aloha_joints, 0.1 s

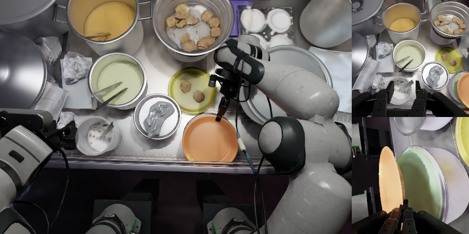R joints -18 65 20 -80 -3 84 -70, 428 -180 165, -84 25 -49, 46 -18 -87, 3. L joints 14 -65 -2 -163 -9 126 17, 345 274 593, 48 1 -88, -2 -100 -3, 44. Camera 307 -11 1113, 13 2 -99, 3 -100 -1
[0.251, -1.129, -0.042, -2.847, -0.158, 2.201, 0.301, 0.49, -0.322, 1.139, 0.343, -1.405, -0.052, 1.466, -1.213, 0.03]

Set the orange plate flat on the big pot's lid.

[0.251, -1.129, -0.042, -2.847, -0.158, 2.201, 0.301, 0.50, -0.285, 1.135, 0.355, -1.313, -0.139, 1.378, -1.289, 0.00]
